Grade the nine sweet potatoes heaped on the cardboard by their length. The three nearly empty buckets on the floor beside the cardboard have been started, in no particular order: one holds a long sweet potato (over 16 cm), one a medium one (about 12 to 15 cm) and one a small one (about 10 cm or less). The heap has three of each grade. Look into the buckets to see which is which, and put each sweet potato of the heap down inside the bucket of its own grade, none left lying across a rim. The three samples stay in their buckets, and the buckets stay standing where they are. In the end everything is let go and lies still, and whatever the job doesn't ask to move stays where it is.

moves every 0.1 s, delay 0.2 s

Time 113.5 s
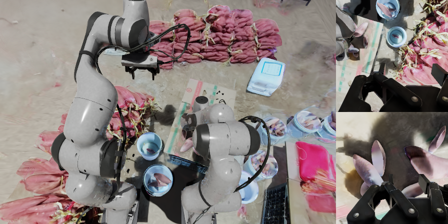C557 R566784396508600496438502422056e553638314 L475658397499600491400500504089e444630298

R519513515498494501500e512512519
R504512511498495501500
R497511509499496502500
R496511508499497502500
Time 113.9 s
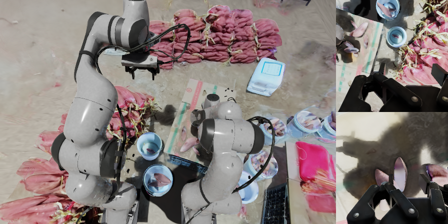C557 R577785399510599495441502420056e558640317 L475658397499600491400500504089e444630298

R498511507499497502500
R499511507499497502500
R500510506
R500508505
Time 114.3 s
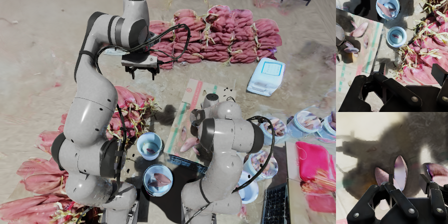C557 R576785400509599495442501419056e558640318 L475658397499600491400500504089e444630298

R500504503
R499501502
R498498500
R498497499
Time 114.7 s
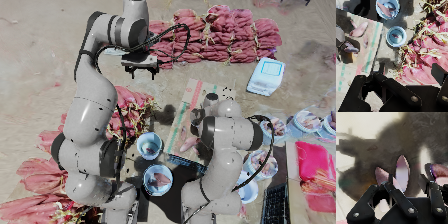C557 R577788401508599494444500417056e559642321 L475658397499600491400500504089e444630298

R498498498
R499498498
R499498498
R499498498
R499498498
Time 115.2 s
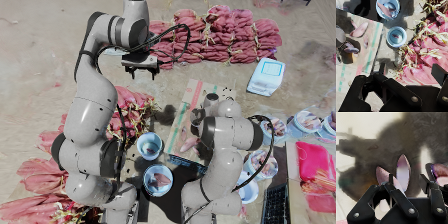C557 R576788401508599494444500417056e559642321 L475658397499600491400500504089e444630298

R499498498
R499498498
R499498498
R499498498
R499499497
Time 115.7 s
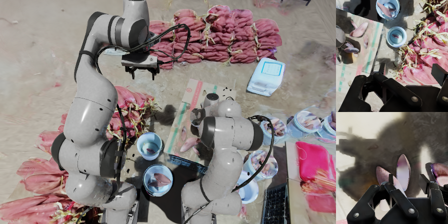C557 R576788401508600494443500418056e559642321 L475658397499600491400500504089e444630298

R499500497
hold
hold
hold
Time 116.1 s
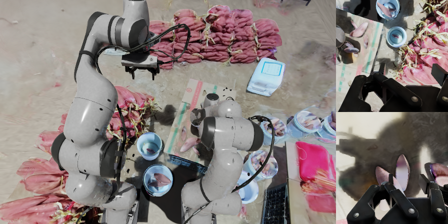C557 R576788401508600494443500418056e559642321 L475658397499600491400500504089e444630298

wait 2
R502515500501498500500
R504530499501495501500
R505531500502495501500
R506534501501496501500
R507531503
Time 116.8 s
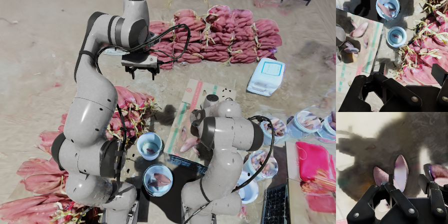C557 R576790400508600494445499416056e559642321 L475658397499600491400500504089e444630298

R507529504
R508528506
R508528507
R508529507
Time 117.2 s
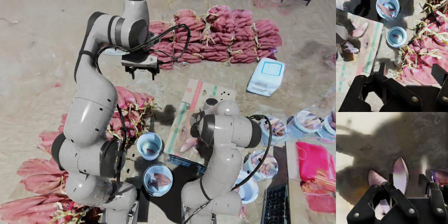C557 R576797398507600494447499415056e560645326 L475658397499600491400500504089e444630298

R508525508
R508521509
R507516509501500499460
R507512509501500499460
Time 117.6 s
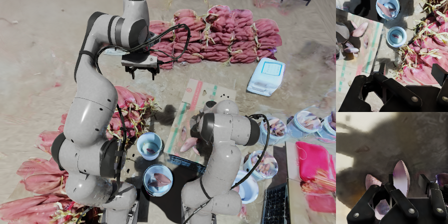C557 R576802397506600495447499415057e561648328 L475658397499600491400500504089e444630298

R507509509501500499460
R506509509501499499460
R505509508501499499464
R505509508501499499464
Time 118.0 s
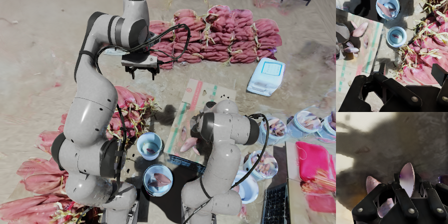C557 R576803398506600495447499415036e561649329 L475658397499600491400500504089e444630298

R505509508501500499464
R504509507
R504509507
R503509507
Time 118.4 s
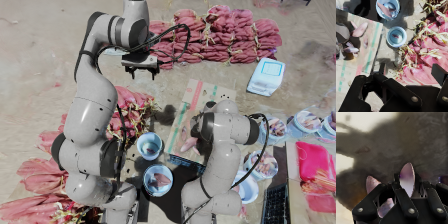C557 R577803398507600495447499415036e561649329 L475658397499600491400500504089e444630298

R503509507
R503503507
R503496507
R503483507
R503469507
R502445506
R502425502
R500411498
R499429495
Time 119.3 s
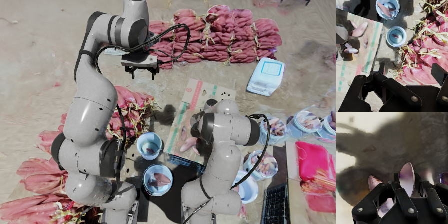C557 R578795401508600496447501415036e560645325 L475658397499600491400500504089e444630298

R498429492
R497430489
R496424488
R496441489
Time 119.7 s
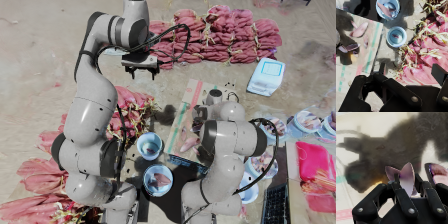C557 R579774402509600497447502415036e558637312 L475658397499600491400500504089e444630298

R497460491
R497481492
R497494492
R497499492498500502490
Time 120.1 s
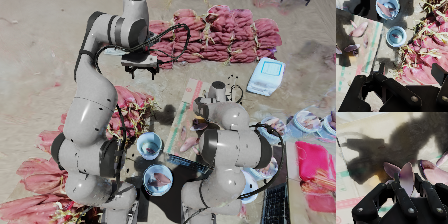C557 R578759402509600498447503415036e556633303 L475658397499600491400500504089e444630298

R497499493
R498499494
R499498496
R499497497
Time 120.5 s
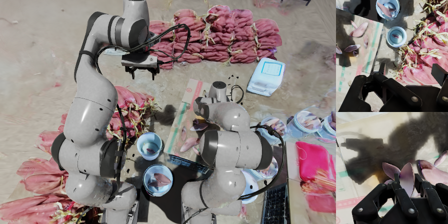C557 R578760401508600496447501415036e556633303 L475658397499600491400500504089e444630298

R499497498
R499497499
R500498499
hold
